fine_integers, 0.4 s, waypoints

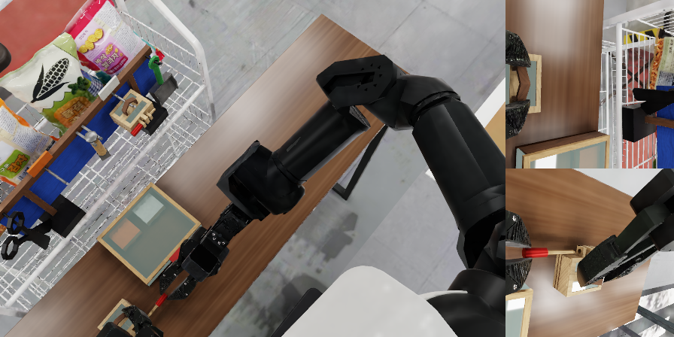R 386 60 51, 14 76 -64, 96 4 27, 11. L 419 164 68, 72 3 -70, 4 -100 0, 36. Camera 169 43 1054, 24 -29 -93, -76 -65 0
38640,6025,5083,-16260,-19251,-10300,1125,41890,16375,6823,-28796,-631,-12145,3617

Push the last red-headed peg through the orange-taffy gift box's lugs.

38403,6612,5083,-16317,-19256,-10229,0,41758,16508,6637,-28799,-656,-12052,0
